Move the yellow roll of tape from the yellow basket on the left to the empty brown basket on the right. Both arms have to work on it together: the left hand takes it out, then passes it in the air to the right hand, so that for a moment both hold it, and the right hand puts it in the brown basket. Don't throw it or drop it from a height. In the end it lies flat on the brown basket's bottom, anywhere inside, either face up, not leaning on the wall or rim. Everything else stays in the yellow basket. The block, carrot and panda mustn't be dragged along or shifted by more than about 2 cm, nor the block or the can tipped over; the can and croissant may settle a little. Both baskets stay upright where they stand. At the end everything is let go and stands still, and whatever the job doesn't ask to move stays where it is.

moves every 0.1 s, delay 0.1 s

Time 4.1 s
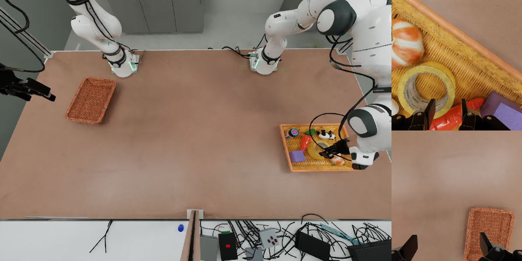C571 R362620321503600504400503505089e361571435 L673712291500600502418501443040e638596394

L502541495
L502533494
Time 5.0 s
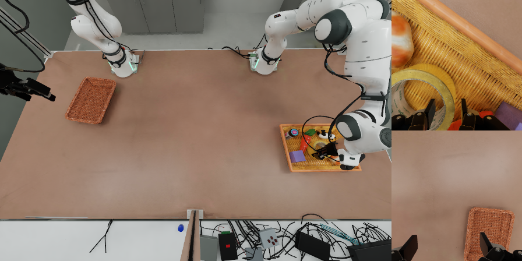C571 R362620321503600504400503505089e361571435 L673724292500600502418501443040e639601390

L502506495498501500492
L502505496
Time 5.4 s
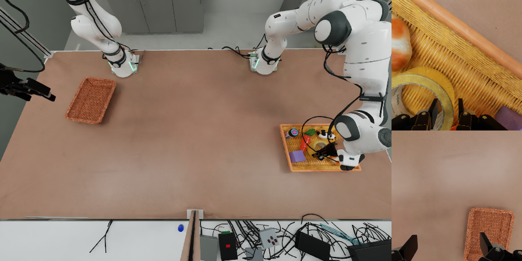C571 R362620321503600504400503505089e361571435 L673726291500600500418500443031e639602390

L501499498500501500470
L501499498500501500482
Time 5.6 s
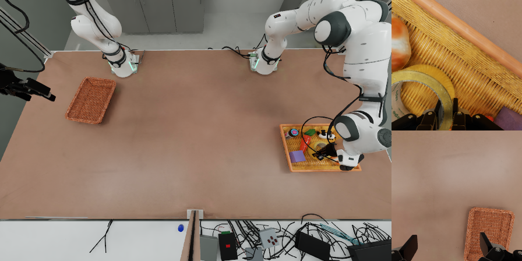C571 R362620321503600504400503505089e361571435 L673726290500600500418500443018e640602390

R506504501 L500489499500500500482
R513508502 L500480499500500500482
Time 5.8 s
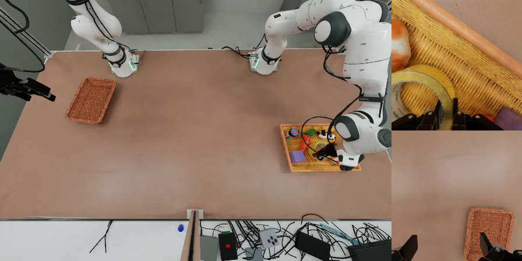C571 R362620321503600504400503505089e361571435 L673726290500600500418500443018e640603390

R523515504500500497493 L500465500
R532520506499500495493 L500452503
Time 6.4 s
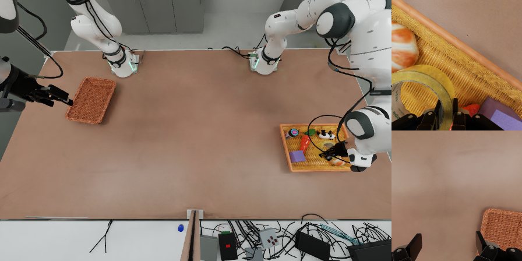C571 R375629321513599505401512503079e362571436 L671710288498600498417498444018e638596394

R553528520498502477492 L424447541497504516490
R553529521498500477500 L420455547496506520490
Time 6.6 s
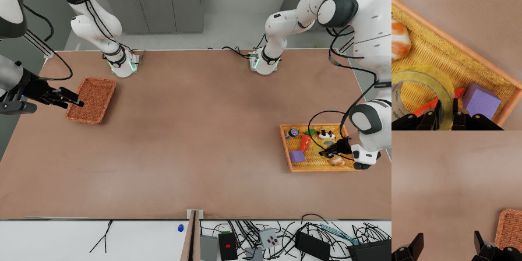C571 R383634322523597505403523504075e362571438 L661701289493600496416492446018e636590399

R553529520497500477493 L419461549495507522490
R553528520497500477500 L421464550495507523490
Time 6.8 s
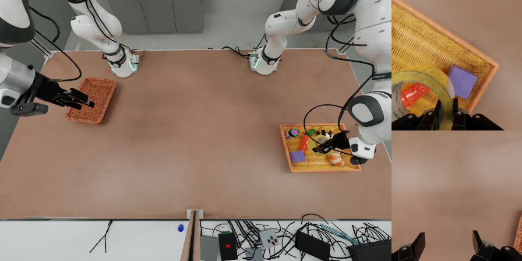C571 R391639323535594505406535505071e362570440 L649695293481598493416481449018e635585405

R553527519497500476493 L422467549494507523490
R552526519497500476500 L422468549494507522490
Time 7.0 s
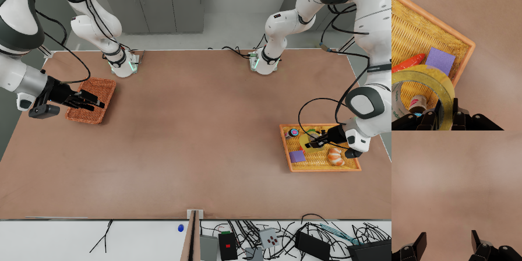C571 R399644325546589505411546504068e362570441 L636690297469594491418468453018e633580411

R552526518497501477493 L421470548494507522490
R551525517497501477500 L420470547494507522490
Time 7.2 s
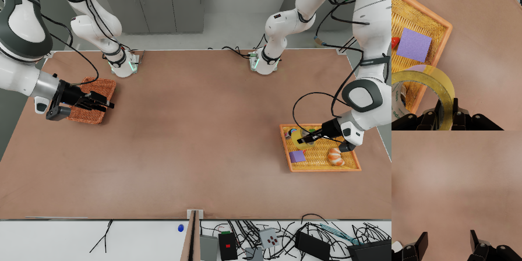C571 R407648327557582505418556504064e362570441 L624685301456589488421456458018e632577416

R552525517497501477494 L420472547494507522490
R552524515497501477500 L421473546494506522490
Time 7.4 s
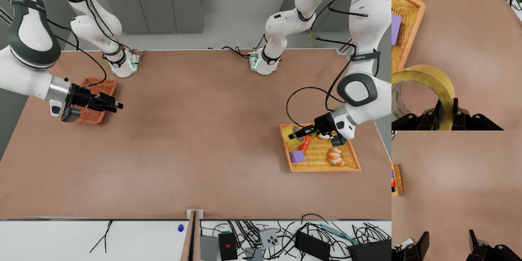C571 R415653329566575504425566504061e363570441 L612681306445583487425445463018e630574421

R552525513497501477494 L421474545494506522490
R552526510498501478500 L421475545494507522490
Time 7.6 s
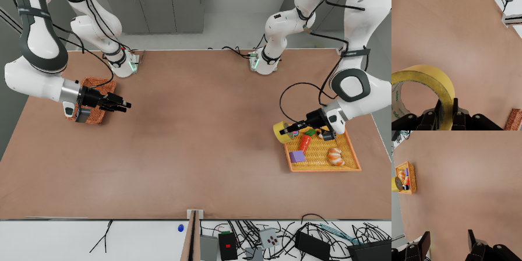C571 R423656332575566503434575503058e363570441 L599678310435575486432434468018e629573425

R553528508498500478493 L420476544494507522490
R554529506498500478500 L419476543494507522490
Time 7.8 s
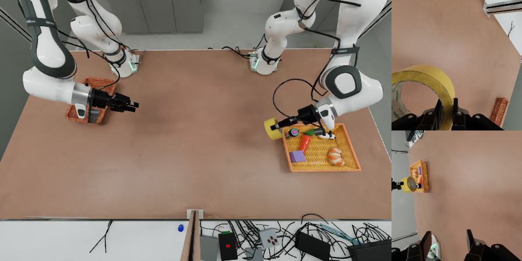C571 R431660334582557503443582503054e364570439 L587674314426565486439425474018e627572428

R555529505498501478493 L419477542494507522490
R555528505499501477500 L419478541494507522490
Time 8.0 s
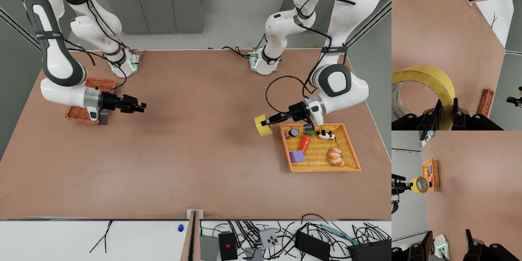C571 R439664335588547503453588502051e365571435 L574671319418555486448417479018e625571429

R556526505499500477493 L420479540494507522490
R556523505499499476500 L420479540494507523490
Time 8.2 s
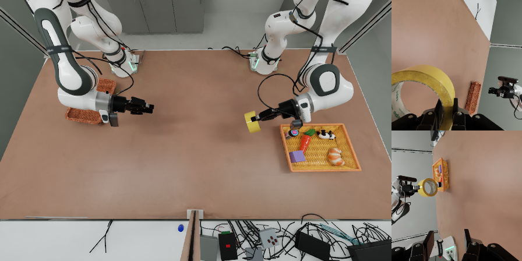C571 R447669336593536502464593502047e367573429 L561668323411544487458411484018e624571430

R557521504499500476493 L420480538494508523490
R558520502499500476500 L419483536495508523490
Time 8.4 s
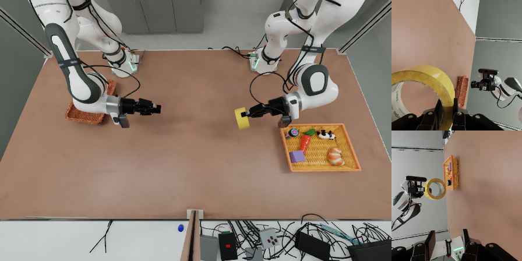C571 R455673339597525502475597501044e369576423 L549665327406533489469406490018e622571430

R558517499499500480500 L418486532495508522490
R559516498498500482500 L418488529495508522490
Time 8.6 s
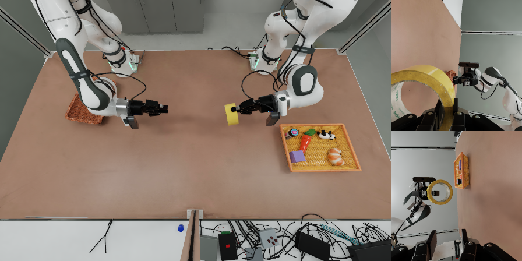C571 R466677341599511503489599502040e373581414 L533661333402518492482402496018e620572427

R555511496498500488500 L420490525497506518490
R551506495499500492500 L423491519498505514490
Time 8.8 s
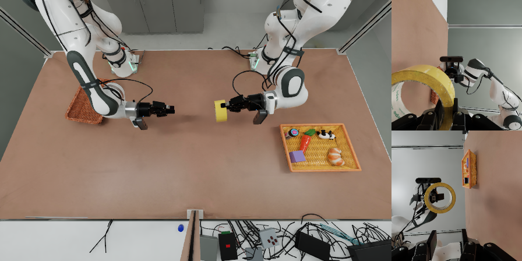C571 R472679341600506503494600501040e375584410 L524660336401510494490401498018e619573425

R543500494499500495500 L435493512500504509490
R536496493499501497500 L445494508500503505490
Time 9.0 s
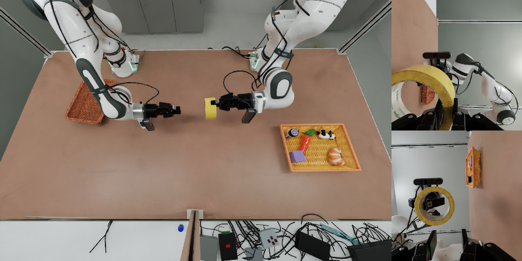C571 R479681342600502504498600501040e377587406 L513659339400503496497400500018e617575421

R524496493 L466498503
R514497493 L482499501
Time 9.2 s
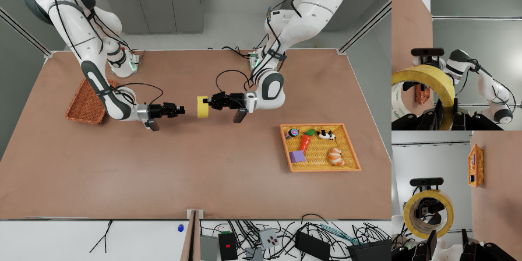C571 R484681342600500504500600501040e379588405 L503658340400500498500400501018e614576418

R507499493 L493500501
R504499493 L498501502
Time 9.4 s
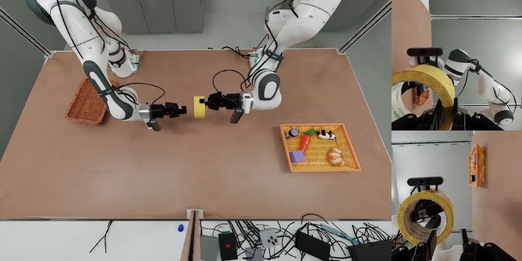C571 R485680342600500504500600501040e380589405 L502658340400500498500400501018e614577417

R504500493 L498501504
R504500495 L498501504
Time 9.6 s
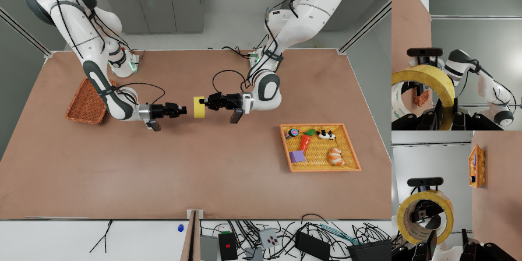C571 R485680341600500503500600501040e380589405 L502658340400500498500400501018e614577417

R503500497 L498501504
R502500499 L498501504
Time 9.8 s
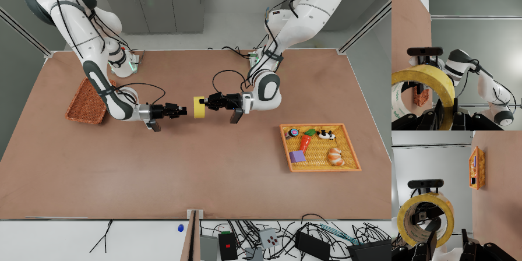C571 R486680340600500502500600501040e380589405 L502658340400500498500400501018e614577417

L499501504
L500501503
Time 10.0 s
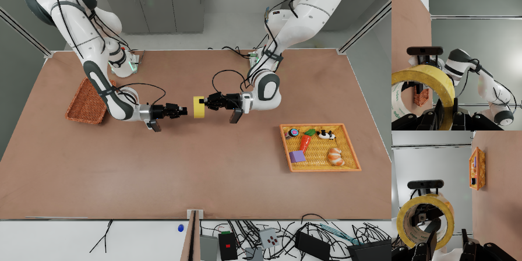C571 R486680340600500502500600501040e380589405 L501658340400500498500400501018e614577417

L501501502
L502500501
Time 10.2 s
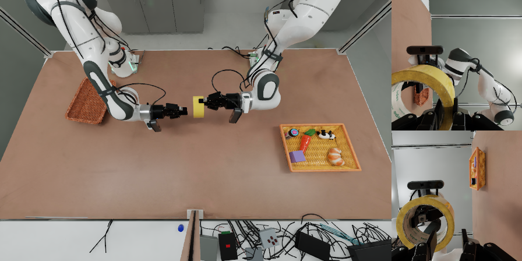C571 R486680340600500502500600500040e380589404 L501658340400500498500400501018e614577417

hold
hold
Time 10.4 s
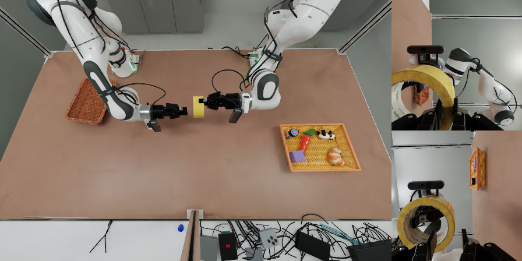C571 R486680340600500502500600500040e380589404 L501658340400500498500400500018e614577417

hold
hold
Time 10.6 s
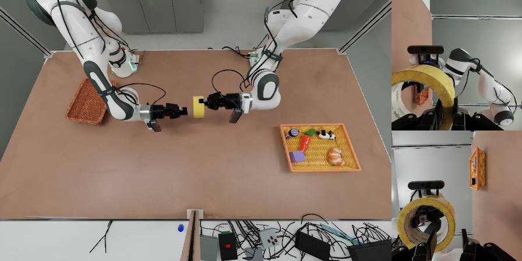C571 R486680340600500502500600500040e380589404 L501658340400500498500400500018e614577417

hold
L500499502
L500499502
L500499502
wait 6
